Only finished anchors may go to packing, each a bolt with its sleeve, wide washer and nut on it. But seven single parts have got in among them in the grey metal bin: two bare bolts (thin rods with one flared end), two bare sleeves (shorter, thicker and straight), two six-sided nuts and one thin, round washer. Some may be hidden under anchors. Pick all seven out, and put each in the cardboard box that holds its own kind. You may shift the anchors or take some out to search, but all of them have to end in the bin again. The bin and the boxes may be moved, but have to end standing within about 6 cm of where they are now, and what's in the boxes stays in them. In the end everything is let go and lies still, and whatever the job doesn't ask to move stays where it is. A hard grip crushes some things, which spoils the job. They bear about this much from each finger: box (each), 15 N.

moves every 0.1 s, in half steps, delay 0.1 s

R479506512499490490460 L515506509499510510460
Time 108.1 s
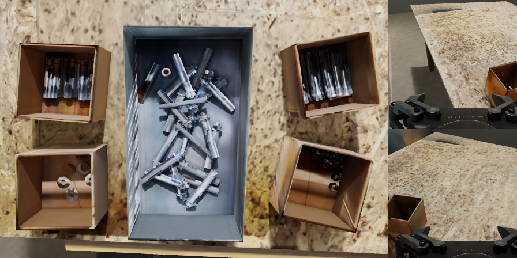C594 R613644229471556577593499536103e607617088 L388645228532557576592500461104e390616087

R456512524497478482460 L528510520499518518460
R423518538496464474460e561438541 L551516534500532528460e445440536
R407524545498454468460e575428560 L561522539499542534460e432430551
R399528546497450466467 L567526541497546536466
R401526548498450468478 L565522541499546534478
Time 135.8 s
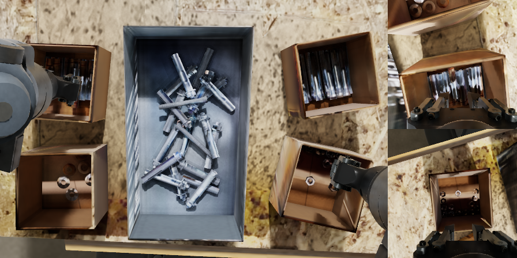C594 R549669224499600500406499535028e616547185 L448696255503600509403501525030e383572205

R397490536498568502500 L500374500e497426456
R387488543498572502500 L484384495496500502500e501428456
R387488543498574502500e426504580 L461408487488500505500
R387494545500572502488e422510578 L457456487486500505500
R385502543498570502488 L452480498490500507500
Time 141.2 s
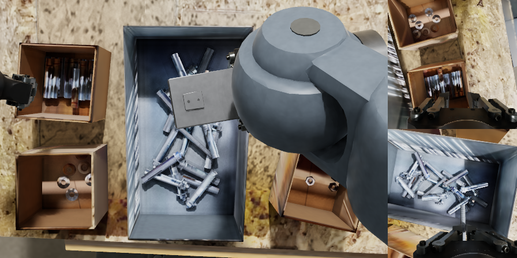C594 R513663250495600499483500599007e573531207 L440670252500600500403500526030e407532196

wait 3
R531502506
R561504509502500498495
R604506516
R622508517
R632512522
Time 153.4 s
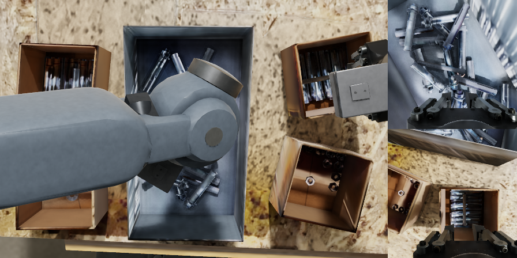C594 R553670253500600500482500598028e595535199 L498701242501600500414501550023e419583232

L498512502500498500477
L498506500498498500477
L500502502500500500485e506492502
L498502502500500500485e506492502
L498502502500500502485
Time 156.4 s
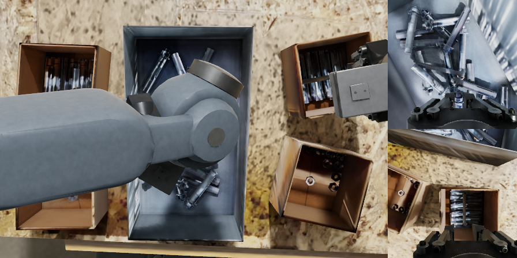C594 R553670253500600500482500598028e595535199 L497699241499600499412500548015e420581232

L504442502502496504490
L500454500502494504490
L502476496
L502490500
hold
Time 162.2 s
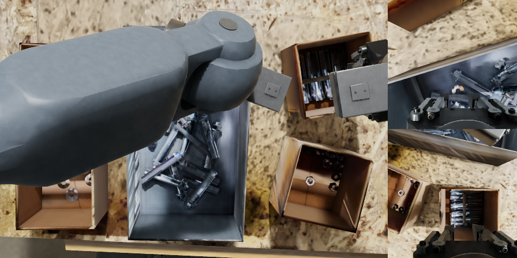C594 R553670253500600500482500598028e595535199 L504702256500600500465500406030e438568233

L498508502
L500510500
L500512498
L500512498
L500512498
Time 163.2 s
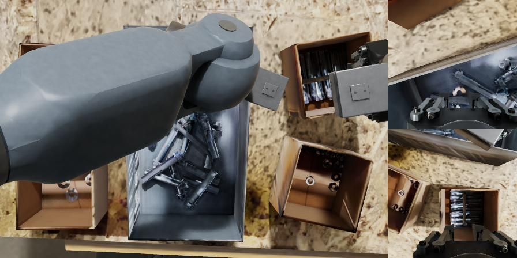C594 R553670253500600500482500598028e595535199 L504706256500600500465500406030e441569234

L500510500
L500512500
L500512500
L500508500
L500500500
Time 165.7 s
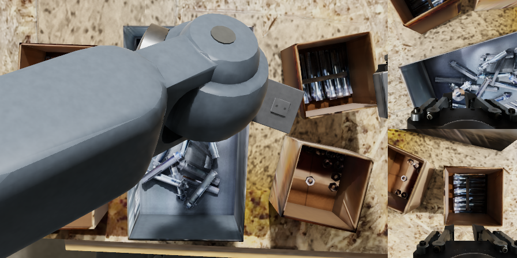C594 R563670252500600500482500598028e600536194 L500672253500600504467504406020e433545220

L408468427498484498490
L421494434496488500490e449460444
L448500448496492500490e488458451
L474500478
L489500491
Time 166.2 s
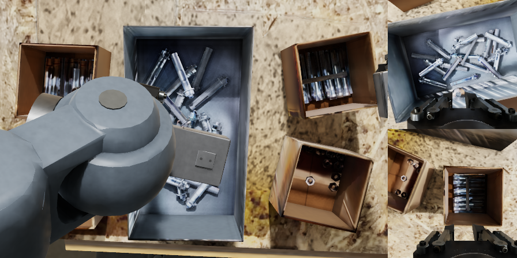C594 R563670253500600500482500598028e599536194 L483666240500600502477502403020e420533206

hold
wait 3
L476500480500496500490
L451502462500490500490
L419506436498484500490e455472437
L402508421498482500490e451466418
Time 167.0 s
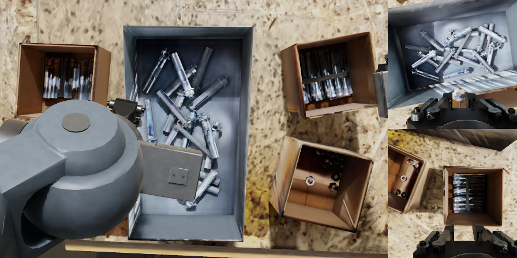C594 R563670253500600500482500598028e599536194 L476666235501600502483503402020e414532200

L391510414498482502490
L393514410496482500490
L408548423496484500490
L425580436496486500490e484510497
L456610453496492502490e521524569
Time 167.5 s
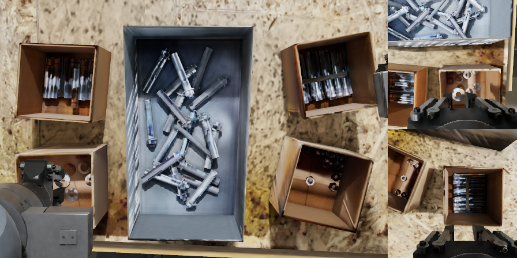C594 R563670253500600500482500598028e599536194 L451673217501600502498502400020e399531185

L478624474
L493618483
L495604492
L498574500e548540576
L500550502e557516556
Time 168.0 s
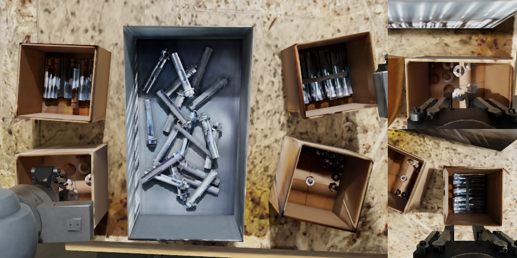C594 R563670253500600500482500598028e599536194 L447699212500600500501500400020e403544206

L494522504500500502514
L496508500500498500511
L498500502500500500509e522490504
Le523490506
L496500504
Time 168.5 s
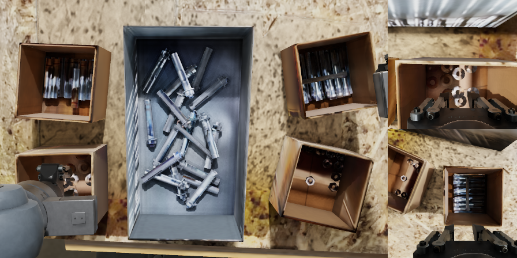C594 R563670253500600500482500598028e599536194 L447704212500600500501500400029e410545212

hold
hold
hold
hold
R475498490502480500500 L500474500
R448496482502460500500 L500448500
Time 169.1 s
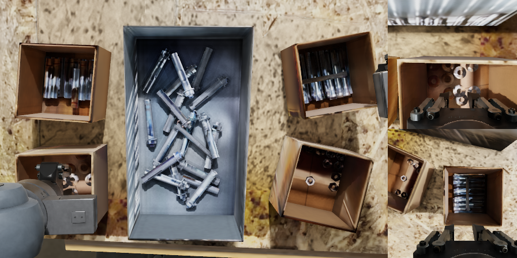C594 R562670253500600500480500598028e598535195 L447703213500600500501500400029e411543210

R411494467500438500500 L502412500
R394492458498424500500 L500392498e509402389
R384494451498416498500 L494382506e512404371
R388494453498416498500e458498531 L489384513
R386494453498416500490e459504535 L479416534
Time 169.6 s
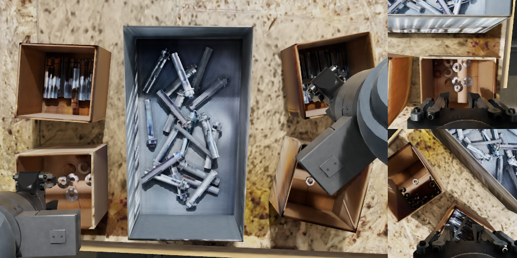C594 R539667245500600501427499568028e588531199 L447679213500600499501499400029e412525190

R386494453498418500490 L468446551
R388500453498416500492 L470476547
R392504456498416500500 L477494538
R409530461498418500500e461542559 L489502517
R421550468500418500500e472564572 L496500506
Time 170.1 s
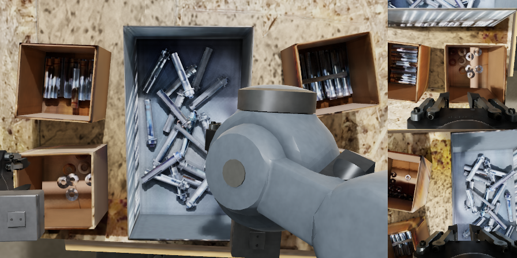C594 R512667235500600501400500498019e575533209 L441670221500600500501500400029e412520178

R447586466496420500500
R464608471496422500500
R484610473496436498500e492608573
R490600477496448498500e503608560
R491570483496464502500
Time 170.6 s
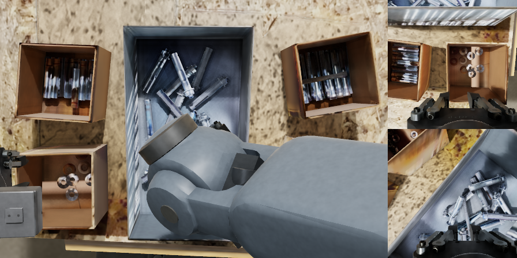C594 R501689230501600502424502435018e568552226 L440670222500600500501500400029e412520178

R493546489496478500500
R500522494498490500500
R502510496
R502504498
R502504496
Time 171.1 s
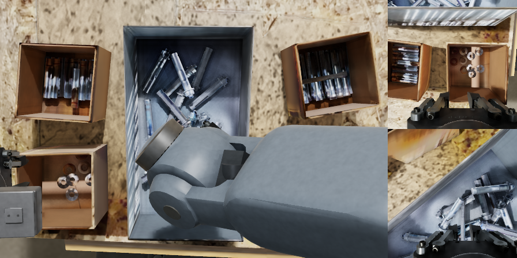C594 R500697229500600501434501425018e568562230 L440670222500600500501500400029e411520178

R502502496
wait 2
R502508496
R504514496
R504518494
R504518496
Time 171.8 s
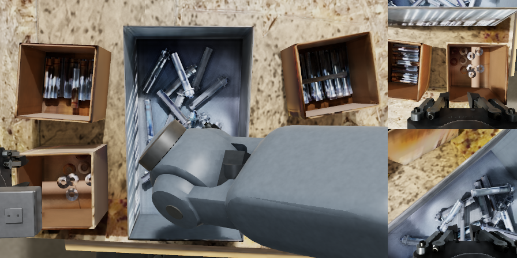C594 R500699228500600500434500425018e568564231 L440670222500600500501500400029e411520178

R502518496e507526508
R500518498e507528508
R498516500
R498516504
R498516504
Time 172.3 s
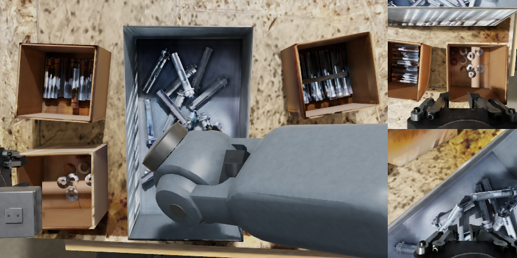C594 R501703227500600500434500425018e569568233 L440670222500600500501500400029e411520178

R500518502
R498512502500500500482
R498504502498500500482e506516504
R498500502500500500489e508512501
R498500502500500500494
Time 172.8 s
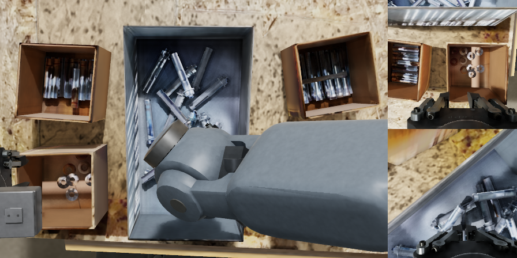C594 R501706227500600499434500425007e569571233 L440670222500600500501500400029e411520178

R498500502500500500494
R498500502500500500494
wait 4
R492486501
R484474501
R486432503
R496400502
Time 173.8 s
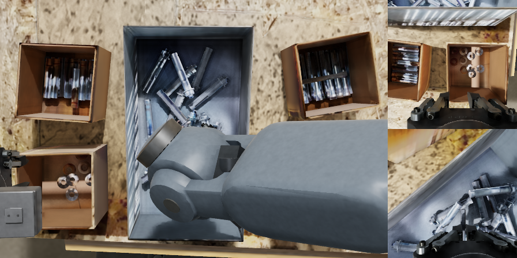C594 R499702227500600499434499425007e569569232 L440670222500600500501500400029e411520178

R498376504
R500370502
R502398506
R507428510
R508468501
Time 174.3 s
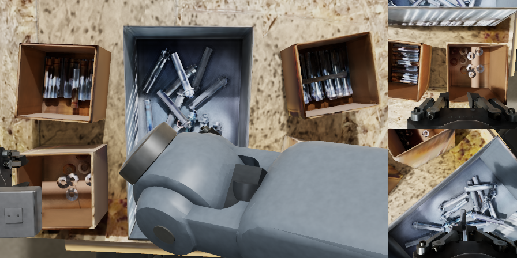C594 R499675228500600499434500425007e574551223 L440670222500600500501500400029e411520178

R502488502
R502500496
R502500498
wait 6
R523488512
R546478522
R574472542
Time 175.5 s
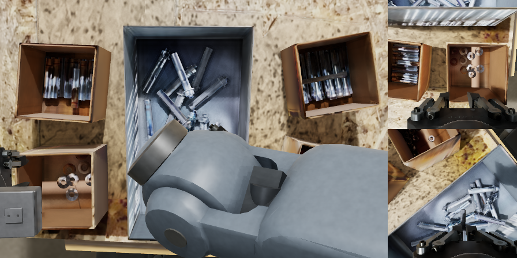C594 R503671229500600499434499425007e577546219 L440670222500600500501500400029e411520178

R597468555
R615474565504500496495
R613484565e502454444
R611496564502500498495e522484468
R609500566
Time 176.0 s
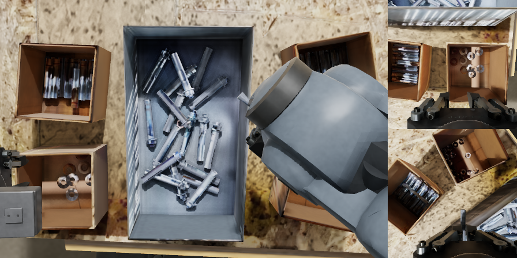C594 R527666242500600499436499423007e575528202 L440670222500600500501500400029e411520178

R605508560500500502495
R601512558e534516499
R574544542500498500495e496514520
R549568530502496498495
R519600509498494498495
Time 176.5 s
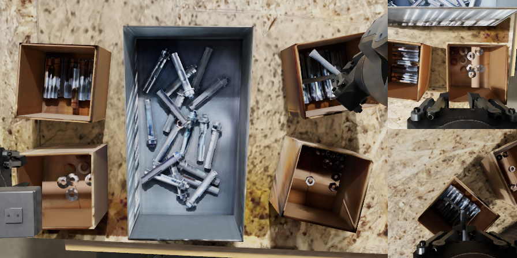C594 R550672255500600500438500422007e583532203 L440670222500600500501500400029e411520178

R508616505500494500495e461550571
R502608498500492500495e455548566
R506590496498494498495
R502562502
R502544502500498500495
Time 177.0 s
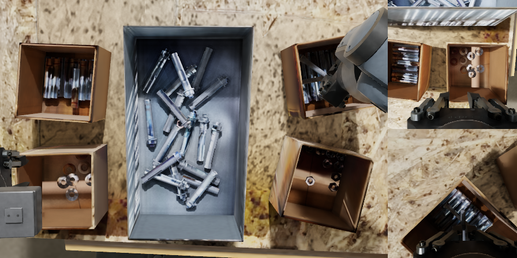C594 R551696255500600499442499419007e577543216 L440670222500600500501500400029e411520178

R500520506502498500523
R500506502500498498523
R500500504500500498519
R500500504500500500506
hold
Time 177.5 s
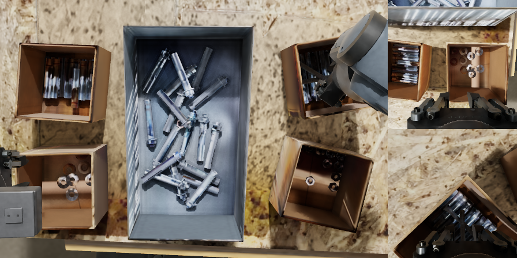C594 R551700256501600499443500418027e577546219 L440670222500600500501500400029e412520178

hold
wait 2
R498470500 L522498494498520500500
R498442500 L545496490498538500500
R500404502 L575492484496562498500
R502384498 L590492475494576498500
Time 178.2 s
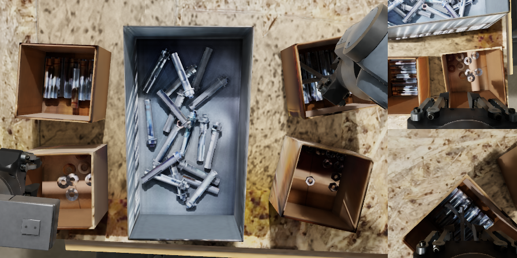C594 R551692256500600499443499418028e577541215 L447669221500600499482499402029e414520180

R504388498 L598490474496582496500e519508537
R506404494e477432434 L598490474496584496500e509516541
R509442483e472450452 L602490476494582494500
R511472481 L603490480496582494500
R508494479 L599498482497582492492e521528563
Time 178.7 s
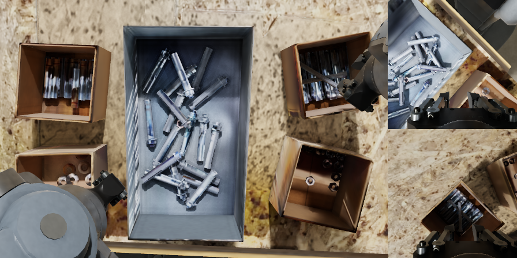C594 R552670254500600500443500418028e574526201 L471667214501600494420497440029e421522190

R501498490 L595506481495582492492e512544575
Re484492497 L589528479493580490493
Re482492497 L583548483495582490500
L565580483495578490500e533594610
L553604488495574490500e517626619
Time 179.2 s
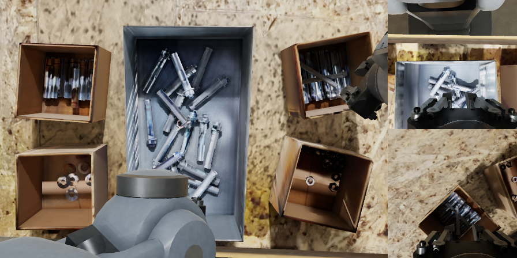C594 R553670253500600500443500418028e573525199 L492674210502599490401503511022e430532208

L541604483493560490500
L535590485495550490500
L521564490496534494500e494596553
L513544493496522498500e477592542
L514520497498508496500
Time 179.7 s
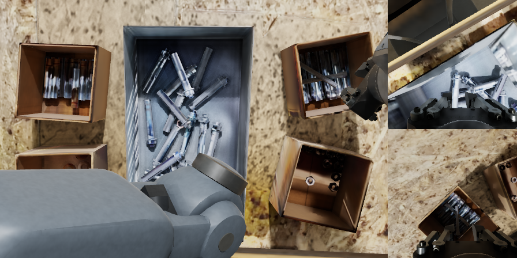C594 R553670253500600500443500418028e573525199 L500695208502599486417509554022e434557228

L508506497
L504498502
hold
hold
hold
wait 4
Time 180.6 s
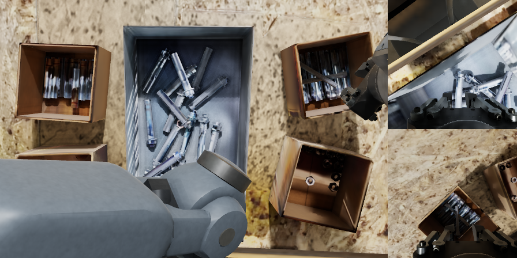C594 R553670253500600500443500418028e572525199 L501696208503599485418511556021e431563230

L498508498
L498516498
L496522496e479546514
L496522496e473554514
L500520496
L502518498
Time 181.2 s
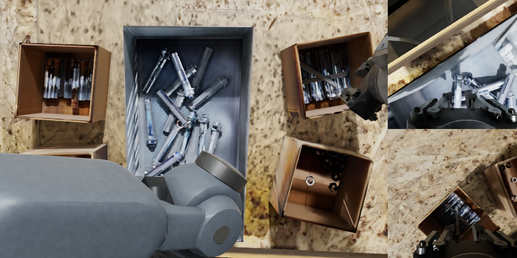C594 R553670253500600500443500418028e572525199 L500700207503599485418511556021e428570232

L500520500e487542509
L498522498e483550509
L502520496
L502520498
L500514500502502500479
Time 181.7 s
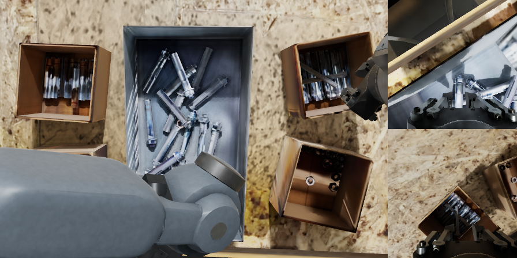C594 R553670253500600500443500418028e572525199 L501705206503599485418511556021e426578233

L500508498500502502479e486532503
L500502498500500500487e484528501
L500502498498500500490
L500502500500500500490
L498502500500500500490
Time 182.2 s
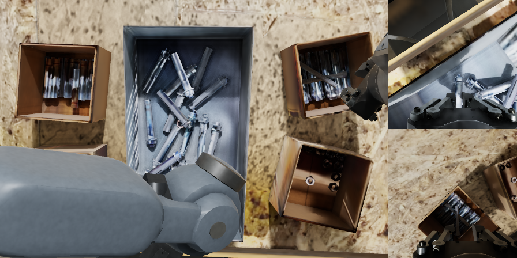C594 R553670253500600500443500418028e572525199 L501706206503599485418511556012e424582234

hold
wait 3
L500476500500498500490
L500450500498496498490
L516428521493482487490e434478475
L525422538486468477490e409488465
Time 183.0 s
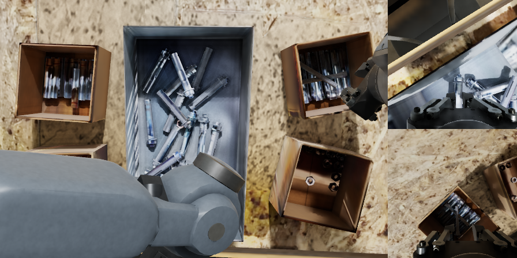C594 R553670253500600500443500418028e572525199 L501700207505598484416513553012e421580232

L539452565478452470490
L553482582471446466490
L538516573474456476490
L526530554481470483490
L514520523489486493490
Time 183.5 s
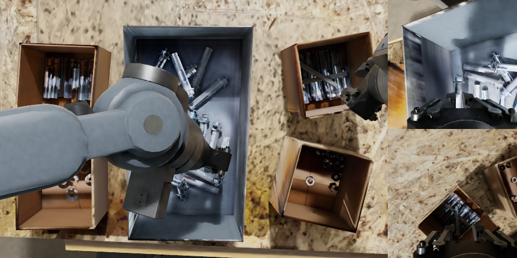C594 R553670253500600500443500418028e572525199 L511694221536589472410541515012e405585226

L503506512
L502496502
hold
hold
hold
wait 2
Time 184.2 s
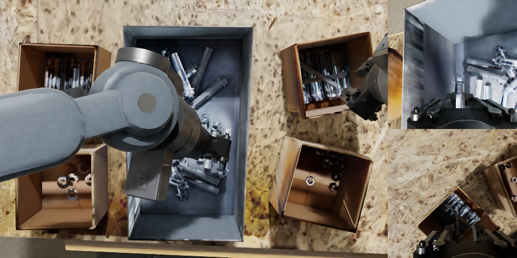C594 R553670253500600500443500418028e572525199 L511696223538588471410543509012e404589226

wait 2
L502508502498498498490
L504514506498496496490
L502536506
L498554504
L498550500
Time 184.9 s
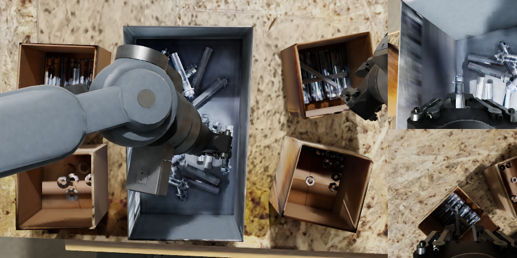C594 R553670253500600500443500418028e572525199 L512700224541587471411545508012e404591227

L498536498
L500518502498498500514
L498508500498498500510
L498502500500500500508
hold
